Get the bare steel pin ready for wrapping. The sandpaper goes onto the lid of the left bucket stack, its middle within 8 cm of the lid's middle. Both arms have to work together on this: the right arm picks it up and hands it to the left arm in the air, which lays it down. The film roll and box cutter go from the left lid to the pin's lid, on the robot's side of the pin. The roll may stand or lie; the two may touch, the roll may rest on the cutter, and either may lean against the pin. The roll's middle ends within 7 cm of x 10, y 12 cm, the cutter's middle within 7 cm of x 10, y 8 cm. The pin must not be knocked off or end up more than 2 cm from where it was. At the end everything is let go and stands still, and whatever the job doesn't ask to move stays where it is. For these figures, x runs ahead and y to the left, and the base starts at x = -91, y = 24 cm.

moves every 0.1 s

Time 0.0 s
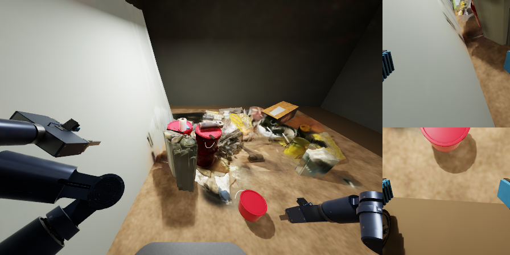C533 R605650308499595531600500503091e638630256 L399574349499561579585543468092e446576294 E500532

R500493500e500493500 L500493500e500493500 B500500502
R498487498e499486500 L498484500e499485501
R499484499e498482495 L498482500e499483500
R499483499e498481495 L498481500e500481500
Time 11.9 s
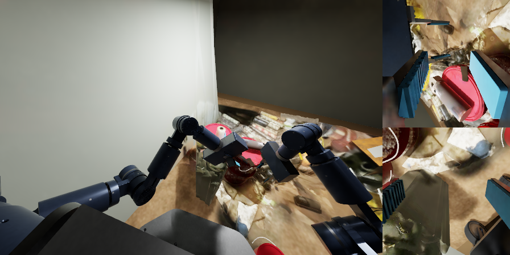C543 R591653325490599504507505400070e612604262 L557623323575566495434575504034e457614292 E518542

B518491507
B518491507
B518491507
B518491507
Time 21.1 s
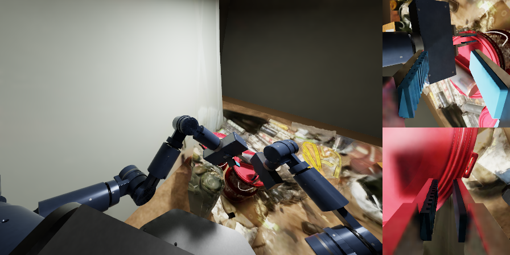C543 R588676327491600503516504401013e608611258 L557623323575566495434575504034e457614292 E518542

R500487495500503500540
R499473489500505500540
R495483485500514501537
R493498483500523502517
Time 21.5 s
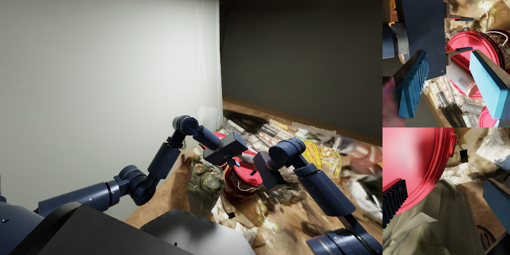C543 R585668322490599505499505400068e608614255 L557623323575566495434575504034e457614292 E518542

R492503481500525501500
R491503480500526501500
R491503480500526502500
R491503480500526502500
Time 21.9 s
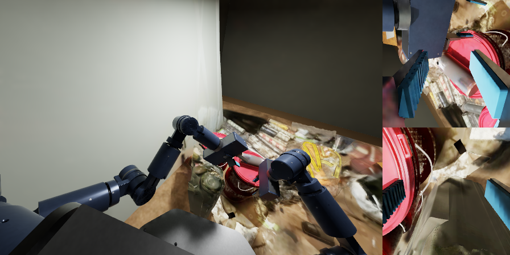C543 R582670314490599510459505409069e604623247 L557623323575566495434575504034e457614292 E518542

R491503480500525501500
R491503480500525501500
R491507482500526502500
R492512485500526502500
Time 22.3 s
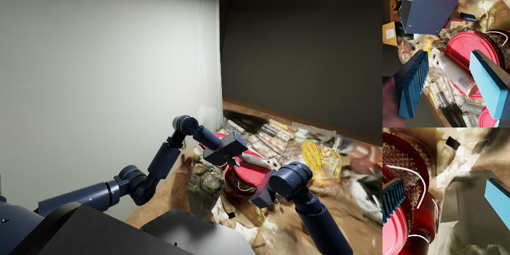C543 R578671307492599513429504429069e598629240 L557623323575566495434575504034e457614293 E518542

R495525490500526501500
R498535495500526501500
R499545498499525502500
R499552499500524502500
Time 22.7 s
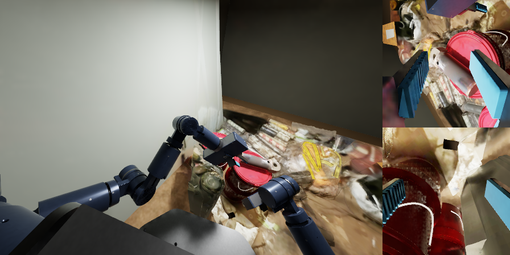C543 R577689305496599515405501468069e591635229 L557623323575566495434575504034e457614293 E518542

R499556500500515501500
R499558501500505500500
R500544501
R499531501
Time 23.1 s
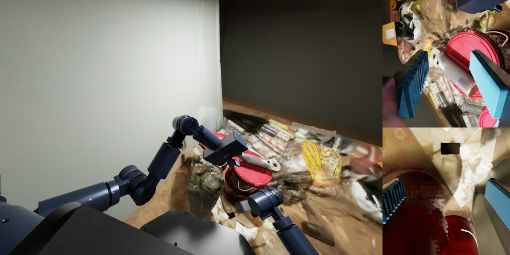C543 R576710305497599516403500477069e589637224 L557623323575566495434575504034e457614293 E518542

R500515501
R500502500
hold
hold
R500503500e500502501 Le501500501
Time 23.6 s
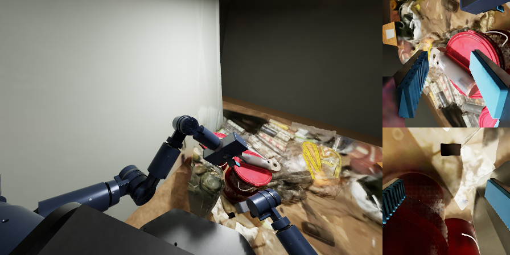C543 R576713305497599516403500477069e589637224 L557623323575566495434575504034e457614293 E518542

R500506500e500505501 Le502502502
R500506500e500508501 Le503503503
R500508500e500509501 Le503504503
R500508500e500510501 Le504504503
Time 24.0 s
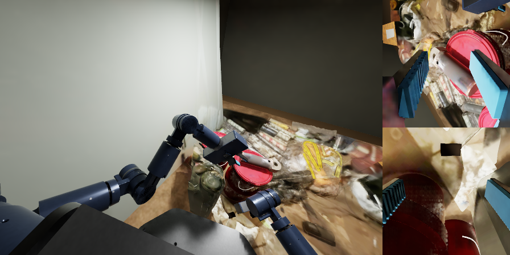C543 R576713305497599516403500477069e589637224 L557621323575565495435576504034e457613293 E518542

R500509500e500509501 Le503504504
R501507500e500510501 L500498500e504503504
R501508500e500509501 Le504503504
R500507500e500510501 L500497500e504502504
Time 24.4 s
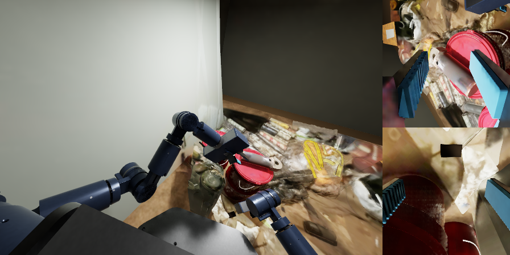C543 R576713305497599516403501477069e589637224 L557618323575565495435576504034e458612294 E518542

R500508500e500509501 L500498500e504502504
R500507500e500509501 L500497500e504502504
R500509500e499509501 Le503502504
R500508500e500510501 L500496500e504502504
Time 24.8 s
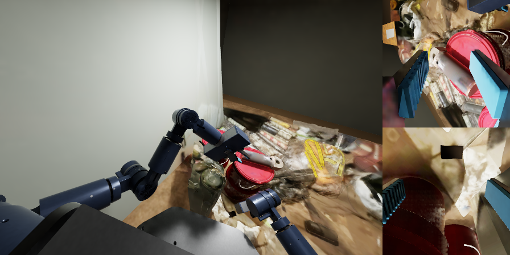C543 R577713305497599516403501477069e589637224 L557615323575565495435576504034e459611295 E518542

R500508500e500509501 L500498500e504502504
R500507500e500510501 L500497499e504502504
R499508500e500509501 L500498500e504502504
R500507500e500510501 L500497500e504501504
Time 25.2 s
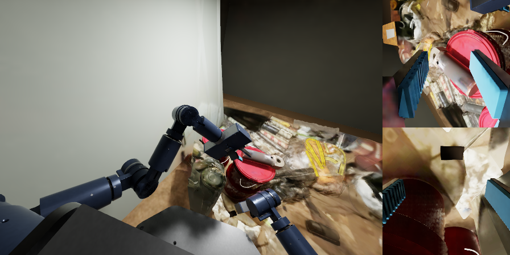C543 R577713305497599516403501477069e589637224 L557612323576565495435576504034e460609296 E518542

R500508500e500509501 L500498500e503502504
R500507500e500510501 L500497500e504501504
R500509500e499509501 L500498500e503502504
R500508500e500510501 L500497500e504501505
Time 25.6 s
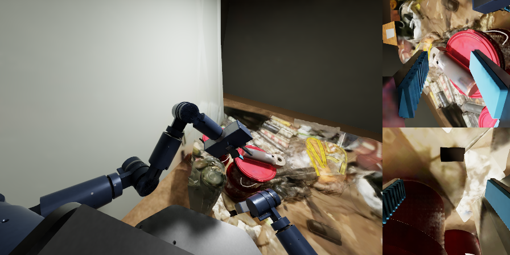C543 R577713305497599516403501477069e589637224 L557609323575565495435576504034e460607297 E518542

R500508500e500509501 L500498500e504502504
R500507500e500510501 L500497500e504501504
R500505500e500506501 L500498500e503500503
Re500504501 L500497500e502499502
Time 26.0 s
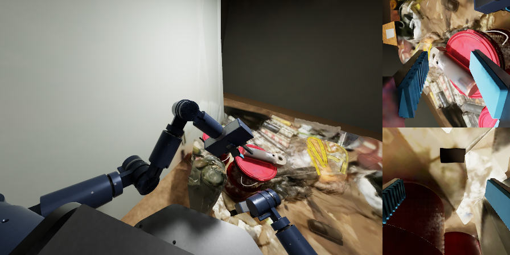C543 R577713305497599516403501477069e589637224 L557607323575565495435576504034e461606298 E518542

Re500503501 L500497500e502499502
Re500503501 L500497500e502499502
Re500503501 Le502500502
hold
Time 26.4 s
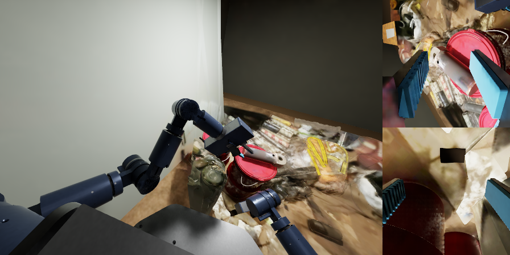C543 R577713305497599516403501477069e589637224 L557607324575566495435576504034e461605298 E518542

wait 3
R497513501499500500495
R495525502497500500495
R495530502497500500490
R494530503498501499490
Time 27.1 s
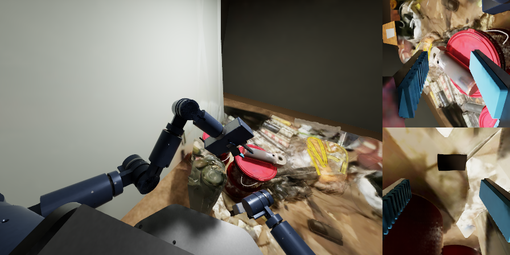C543 R576724305498599512403501478058e588635228 L557606324575566495435576504034e461605298 E518542

R494531503498500499490
R494530503498500500490
R494526503498500500490
R495523503498500500491
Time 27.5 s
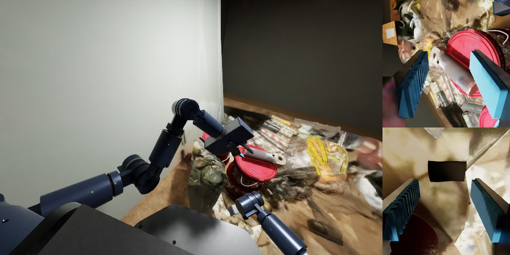C543 R573737306498600509403500478043e585632236 L557606324575566495435576504034e461605298 E518542

R497512503499500500495
R499501502
hold
hold
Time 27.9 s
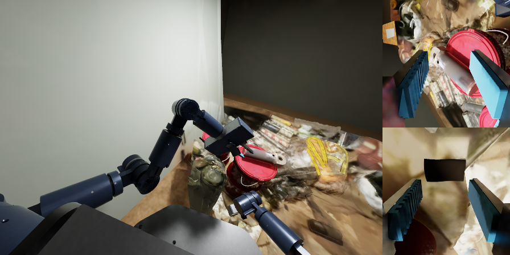C543 R573738307498600509403500478040e583629240 L557606324575566495435576504034e461605298 E518542

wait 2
R499508502500500500495
R499516503500500500495
R499517505500500500490
R498517506500500500490
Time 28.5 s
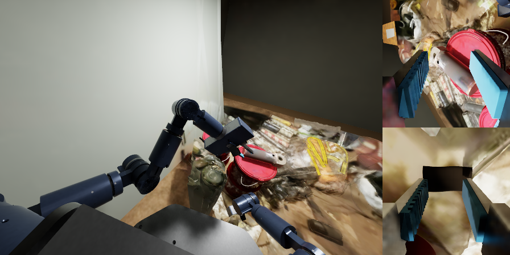C543 R573744307498600508403500478029e578622248 L557606324575566495435576504034e461605298 E518542

R496514508501500500490
R499519504500500500490 L500502500
R500512502500500500490e502517497
R500504500500500500490e502509496 L500497499
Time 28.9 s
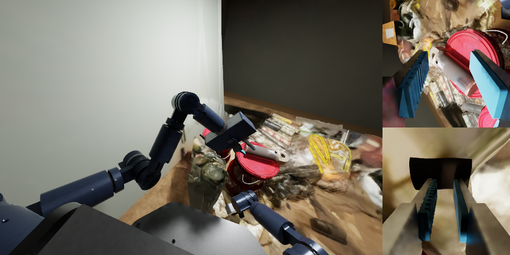C543 R571743309498600509403500477013e577620250 L557601324575565495435576504034e462601300 E518542

R500501499500500500492 L500494499
L500494500
L500495500
L500498500
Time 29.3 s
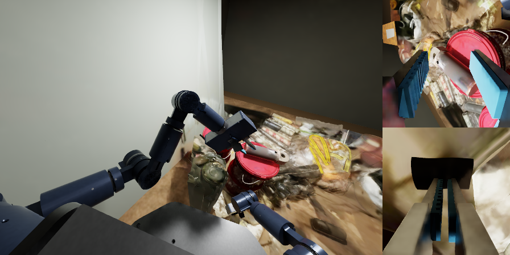C543 R572743309498600509403500477005e578620249 L557600323575565495435576504034e463601300 E518542

hold
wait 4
R500503500
R500506500
R501506502
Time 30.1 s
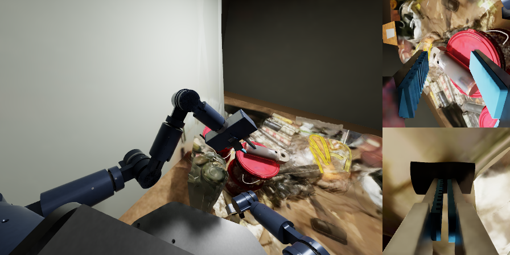C543 R572744309498600508403500478004e577619251 L557599324575565495435576504034e463600300 E518542

R501507500
R500506501
R500507500
R500500500
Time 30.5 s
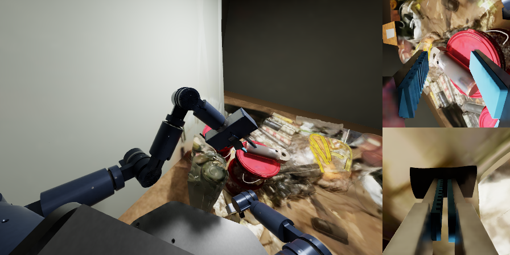C543 R572743310498600508403500477004e577618252 L557597324575565495435576504034e463599301 E518542

R500500500500500500500
L500498500
hold
hold
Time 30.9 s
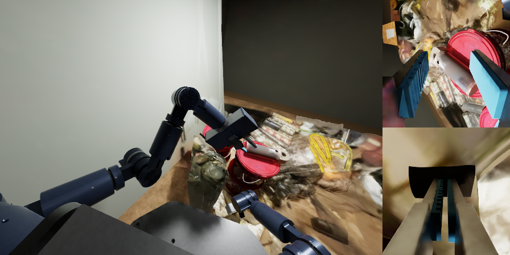C543 R572743309498600508403500477004e577619251 L557597324575565495435576504034e463599301 E518542

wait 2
R501501500
R502502500
R504502500
R506501501
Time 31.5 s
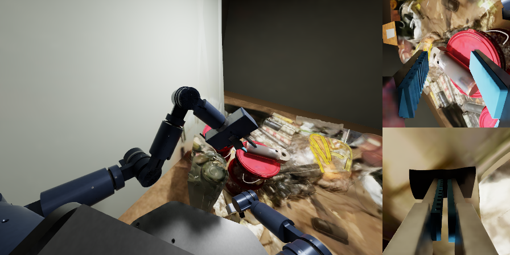C543 R572743309498600508403500477004e578618252 L557597324575565495435576504034e463599301 E518542

R507500501
R508500500e507509493
R508501500e508511491
R507502498
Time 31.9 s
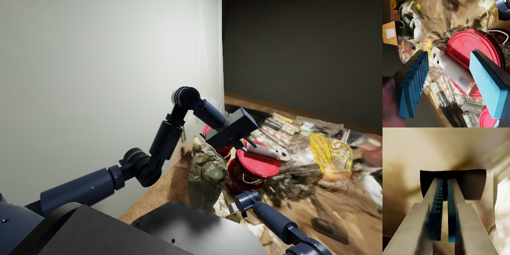C543 R576743310498600508403500477004e580621250 L557597324575565495435576504034e463599301 E518542

R507501501
R507501500
R503501500
hold
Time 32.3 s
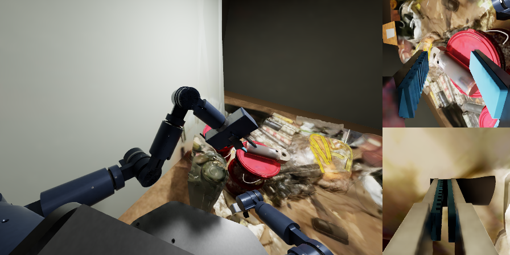C543 R579744309499600508403500477004e582621249 L557597324575565495435576504034e463599301 E518542

hold
hold
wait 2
R501501500
hold
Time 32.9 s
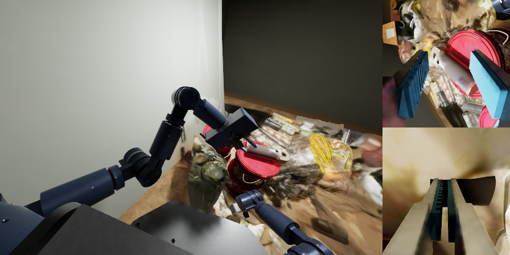C543 R579744309498600508403500477004e581621250 L557597324575565495435576504034e463599301 E518542

hold
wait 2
R500501500
R500502500
hold
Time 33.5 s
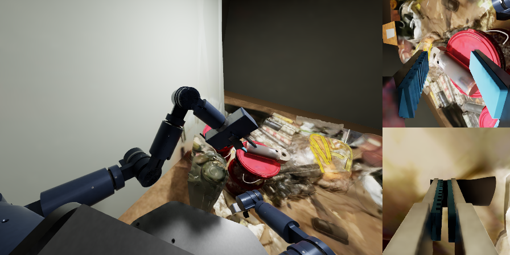C543 R579744309499600508403500477004e581620251 L557597324575565495435576504034e463599301 E518542

hold
hold
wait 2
R500501500
hold
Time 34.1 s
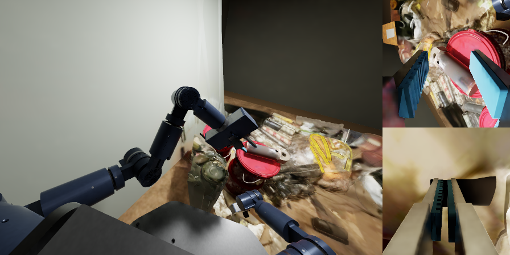C543 R579744309499600508403500477004e581620251 L557597324575565495435576504034e463599301 E518542

hold
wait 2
R501501501
R502501500
R503500500
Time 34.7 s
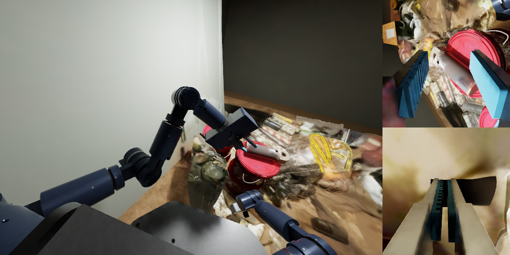C543 R579744310498600508403500477004e581619252 L557597324575565495435576504034e463599301 E518542

R502500500
R502501500
R502501499
R503501500
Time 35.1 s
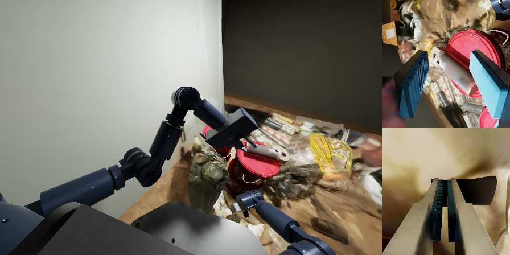C543 R579744310498600508403500477004e582620251 L557597324575565495435576504034e463599301 E518542

R503502499
Re502505496
Re502505495
hold
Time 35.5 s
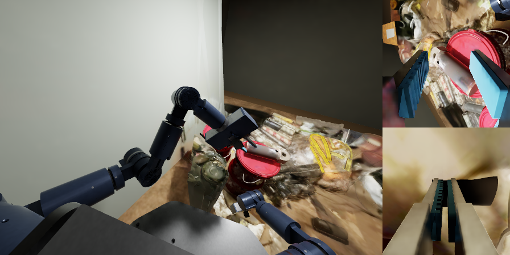C543 R579744310498600508403500477004e582621250 L557597324575565495435576504034e463599301 E518542

hold
hold
R504500500
R506500499
R507501499
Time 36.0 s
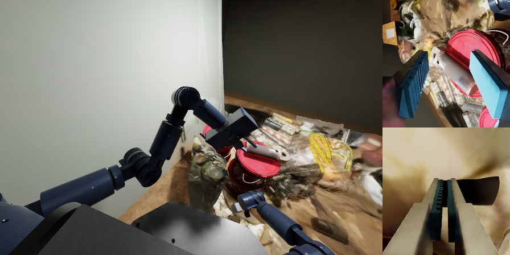C543 R581744310498600508403500477004e583623249 L557597324575565495435576504034e463599301 E518542

R507501499
R507501500
R508501499
R507500500
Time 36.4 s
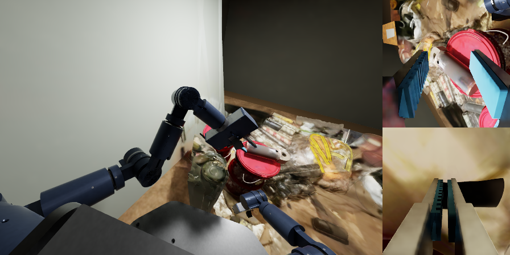C543 R584744310498600508403500477004e585623248 L557597324575565495435576504034e463599301 E518542

R507501499
R504501500
R502501500
hold
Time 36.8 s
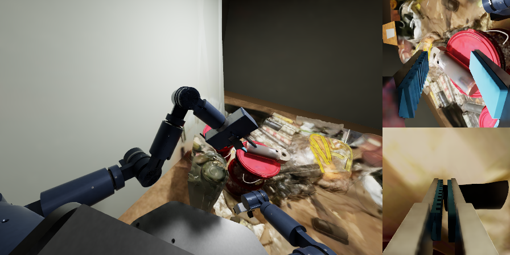C543 R585744309498600508403500477004e586624247 L557597324575565495435576504034e463599301 E518542

hold
hold
R499494499
R498487499
R493487496501500500540
